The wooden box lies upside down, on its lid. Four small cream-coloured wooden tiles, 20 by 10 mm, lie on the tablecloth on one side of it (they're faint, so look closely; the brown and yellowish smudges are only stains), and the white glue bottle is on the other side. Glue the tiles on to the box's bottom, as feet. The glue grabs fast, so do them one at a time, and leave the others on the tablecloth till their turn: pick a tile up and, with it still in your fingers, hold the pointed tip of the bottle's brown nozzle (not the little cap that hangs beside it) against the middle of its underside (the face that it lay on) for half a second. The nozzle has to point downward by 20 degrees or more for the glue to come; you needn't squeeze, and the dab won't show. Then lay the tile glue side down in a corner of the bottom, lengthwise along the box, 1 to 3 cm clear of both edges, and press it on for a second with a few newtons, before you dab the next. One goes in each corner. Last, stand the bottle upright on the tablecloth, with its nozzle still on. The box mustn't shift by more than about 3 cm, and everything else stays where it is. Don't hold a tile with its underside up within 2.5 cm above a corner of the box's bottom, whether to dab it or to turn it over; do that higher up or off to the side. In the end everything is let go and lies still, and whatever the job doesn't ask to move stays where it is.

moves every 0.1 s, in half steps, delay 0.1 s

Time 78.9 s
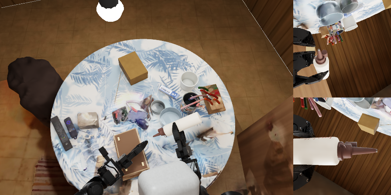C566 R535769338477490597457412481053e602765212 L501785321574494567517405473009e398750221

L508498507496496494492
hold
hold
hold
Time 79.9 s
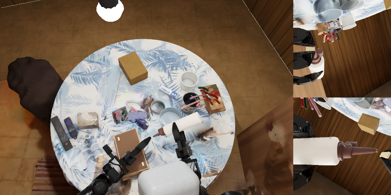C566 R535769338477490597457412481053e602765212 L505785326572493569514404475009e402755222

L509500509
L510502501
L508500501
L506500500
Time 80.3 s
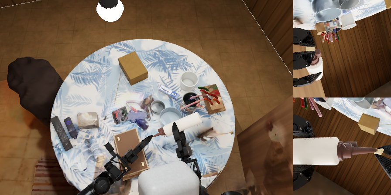C566 R535769339477490597457412481053e602765212 L506785328572493569514404476009e404756224

hold
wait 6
L492498499500500504492
L482498499497498508492
L472508504495496520492
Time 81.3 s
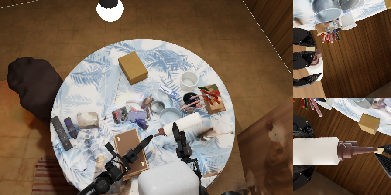C566 R535769338477490597457412481053e602765212 L506785327572496569517404476008e403755224

L463520511492492527492
R508500503500500504490 L458528521491488535492
R508502503499500508490 L458536521489486539492
R512510503495502518490 L460532521487488541492
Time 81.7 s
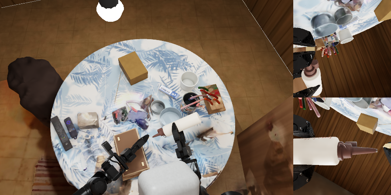C566 R534770338476490597459411481053e602765212 L499792330566518573541410486009e399751224

R514518503492502525490 L460528521489488541492
R518524501489500533490 L464522521491488539492e501502508
R520526503489500539490 L471524518489488539492e509512509
R520526503489500541490 L473518518489486539492
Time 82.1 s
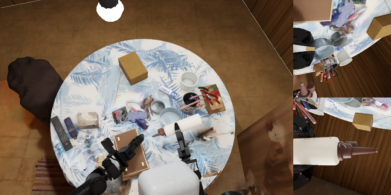C566 R537774339478492597482402488053e601764211 L492800333550544575567426499009e398751227

R518526503489500541490 L477514518489486539492
R518526501487500541490 L481516517489488537492
R518526501487500541490 L481516517489488537492
R518526503489500541490 L479518516489488539492
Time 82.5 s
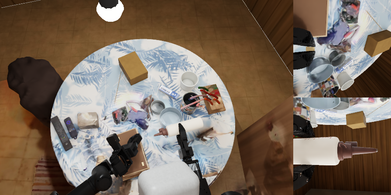C566 R540780339480494598513401497053e601764209 L486805336527562574585449512009e404756232

R520526503489502539490 L481518517489488539492
R520528503487502539490 L481520519487488539492
R518528501487500541490 L481522517487488539492
R520528503489500541490 L481520517489488535492e561532539
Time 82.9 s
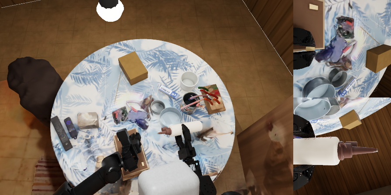C566 R543786340482497598542410505053e600763207 L482810338500573568595478523008e413762241

R520528503489500541490 L483520515489490533492e562530533
R518526503489500539490 L485520513492490523492
R518524501489500539490 L487518511495492518492
R518524501487500541490 L492522503495496510492
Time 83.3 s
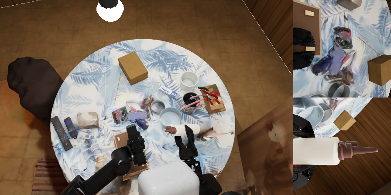C566 R545791340482500598567427512053e601763207 L479814340482575563596498529009e422766247

R516524503487500541490 L496520504
R514520503489498541490 L494514502
R512520501489498541490 L496508500e509508487
R514520501487500541490 L496504500500498500514e511510485
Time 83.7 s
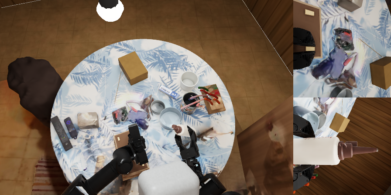C566 R548795341481503598586452518053e600763206 L479816340481575563596500529009e424767248

R512520501487500541490 L494504500500498500512
R512518501489500541490 L494498500500498500510
R512518501489500541490 L494494500
R510514503491498535490 L494492500
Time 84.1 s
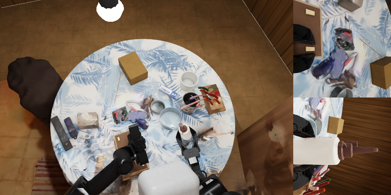C566 R550799340479506598596482521053e598764206 L479816340481575563596500530019e425768246

R510510503492498531490 L494492502e509506489
R508506503494500522490 L494496502e511508487
R504500502499500514490
R500498502500500506490
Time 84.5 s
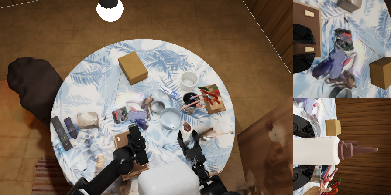C566 R551802341478507597597499522053e597764206 L479815340480575563595500530019e426769245

R502496502
R502492502
R502492500
R500496500
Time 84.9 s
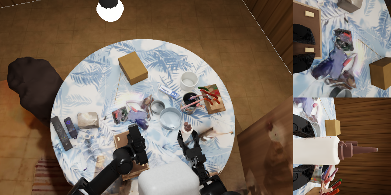C566 R551801341478507597598499522053e597764206 L478815340480575563595500530019e426769245

hold
hold
hold
hold
L500500500500500500480
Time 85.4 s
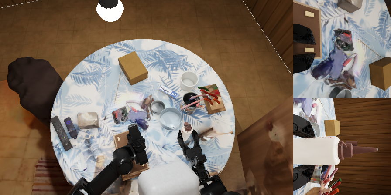C566 R551801341478507597598500522053e597764206 L478815340480575563595500530019e426769245

L500500500500500500480
L500500500500500500487
hold
hold
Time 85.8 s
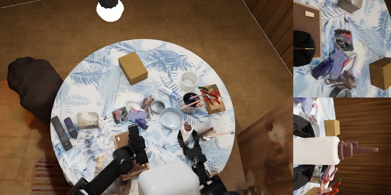C566 R551801341478507597598500522053e597764206 L478815340480575563595500530000e426769245

hold
L502502500
L502504500
L502506500
L502508498
L504508498e515508487
L504510498e517510485
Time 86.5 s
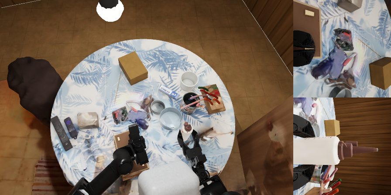C566 R551801341478507597598500522053e597764206 L479816340480575564596500530000e427769244

L502508498
L500506498
L498506498
L498506498
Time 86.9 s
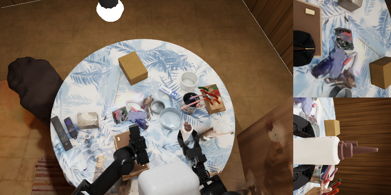C566 R551801341478507597598500522053e597764206 L479816341480575564595499530000e429770243

L498504498
L498504498
L498504498
L498504498
L498504498
L500504498
L500504498
L498504498
L498504498
R500508500 L500498498
R500516500 L500494500
R498526500 L500482500
R496532500 L500470500
R498528502 L480446504502500498540e501502492
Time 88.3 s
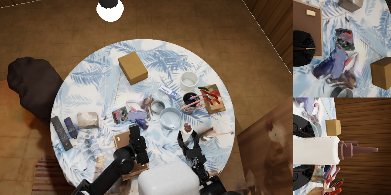C566 R551806341478507597598500522053e596765207 L479815339480576562595501530000e428770243

R498520502 L457428507502500498540e489498489
R498508502 L415436504504496498540
R496506502 L383450503504498500534
L364462498502498502522
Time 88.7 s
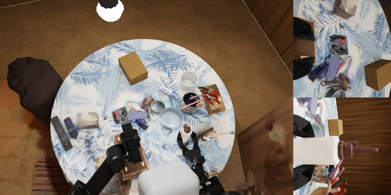C566 R551809341478507597598500522053e595766208 L466805339482576562596499529046e421767240

L364460500504498502513e417454460
L380464499504498504505e431456461
Re509498509 L392468500
Re511498509 L428474501
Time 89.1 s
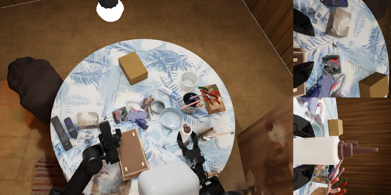C566 R551809341478507597598500522053e595766208 L443799338482576562596499530059e407759233

L450480500
L482488501
L492492501
L500494502
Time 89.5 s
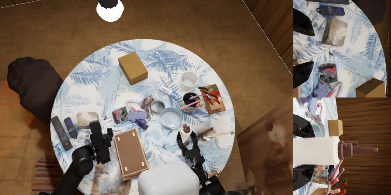C566 R551809341478507597597500522053e596766209 L437798338480576562595500530059e402755231

L500494502
L500492502
L500492502
L500494502
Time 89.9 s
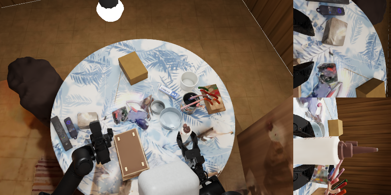C566 R551809341478507597598500522053e596766209 L437797338480575563595500530059e402755231

hold
hold
R500500500502500502539
R500500500502500502539
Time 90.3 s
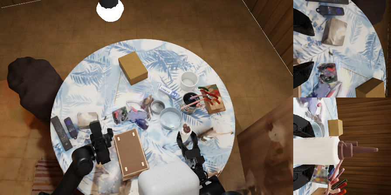C566 R551808341478507597598500522054e596766209 L437797338480575563595500530059e402755231

R500502500500498500536
R500508496498498500519
R502506496498500500506
R500506498
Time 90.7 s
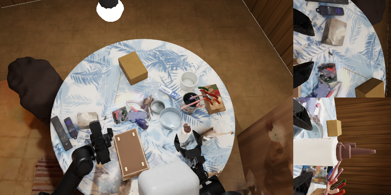C566 R551808341477506597597500523092e596766209 L437797338480575563595500530059e402755231

hold
hold
hold
R503500488
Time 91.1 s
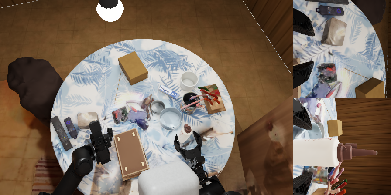C566 R551808341477506597597500523092e596766208 L437797338480575563595500530059e402755231

R506500478
R512496451
R517492429
R518488419
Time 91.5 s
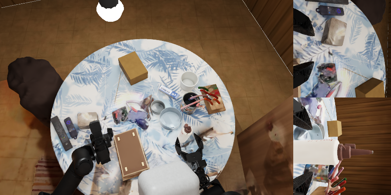C566 R553807333477505597597500523092e598762203 L437797338480575563595500530059e402755231

R518480419
R512480443
R509488463e501476466
R505492484e495490482
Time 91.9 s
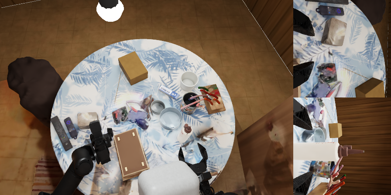C566 R555804322477506597597500523092e602756196 L437797338480575563595500530059e402755231

R503498492
hold
hold
hold
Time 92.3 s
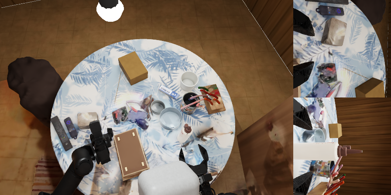C566 R555803320477506597597500523092e601755194 L437797338480575563595500530059e402755231

hold
hold
hold
hold
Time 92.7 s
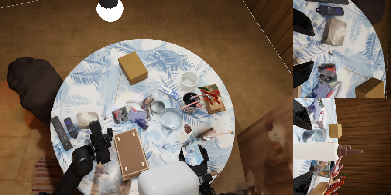C566 R555804320477506597597500523092e601755194 L437797338480575563595500530059e402755231

hold
hold
hold
hold
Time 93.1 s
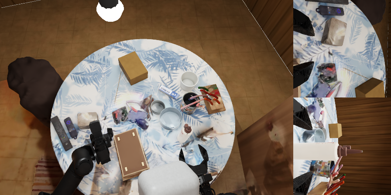C566 R555803320477506597597500523092e601755194 L437797338480575563595500530059e402755231

hold
hold
hold
hold
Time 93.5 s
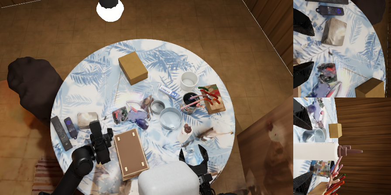C566 R555803320477506597597500523092e601755194 L437797338480575563595500530059e402755231

done
